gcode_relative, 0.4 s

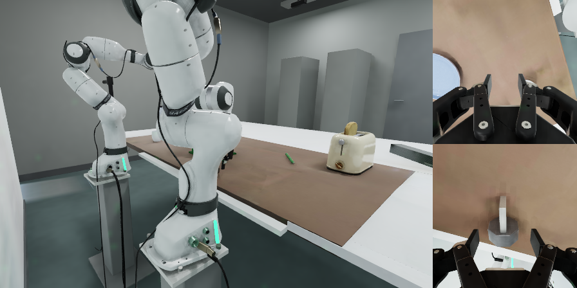R 208 -230 35, -23 -9 -97, 38 -92 -1, 74. L 344 403 269, 0 0 -100, -90 43 0, 43. Camera -346 -914 327, 62 75 -22, 77 -64 0

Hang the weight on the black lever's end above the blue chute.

T1 G91 G1 X-2.5 Y-0.4 Z-8.3 A0.0 B0.0 C0.0 S73.6
T2 G91 G1 X-0.3 Y0.3 Z-1.1 A0.1 B-0.1 C0.1 S43.4
